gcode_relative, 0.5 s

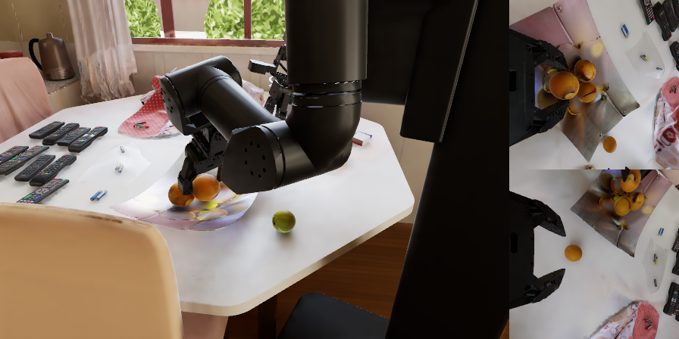R 334 -320 90, 26 23 -94, 66 -75 0, 82. L 324 26 72, 32 -31 -89, -47 -87 14, 71. Camera -160 646 547, 43 -77 -48, -87 -48 0

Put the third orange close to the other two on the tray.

T1 G91 G1 X0.0 Y0.0 Z0.0 A0.0 B0.0 C0.0 S82.5
T2 G91 G1 X0.0 Y-0.3 Z-32.2 A0.0 B0.0 C0.0 S29.4
